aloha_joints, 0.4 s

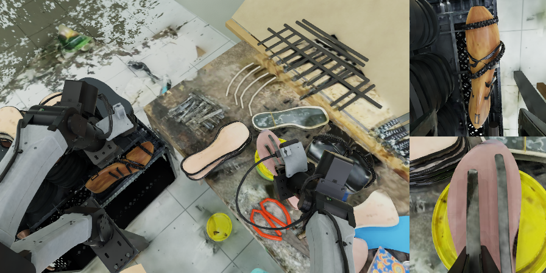R joints 21 118 85 -24 -27 -36, 446 9 94, 30 60 -75, 90 -43 2, 9. L joints 39 65 48 -61 1 45, 165 371 121, 18 11 -98, -9 -99 -13, 65. Camera 152 -4 766, 30 30 -91, 70 -72 -1
[0.686, 1.132, 0.837, -1.064, 0.023, 0.782, 0.66, 0.364, 2.064, 1.488, -0.416, -0.472, -0.632, 0.09]

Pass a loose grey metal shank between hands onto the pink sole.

[0.693, 1.126, 0.827, -1.004, -0.024, 0.760, 0.68, 0.365, 2.102, 1.498, -0.382, -0.504, -0.608, 0.00]
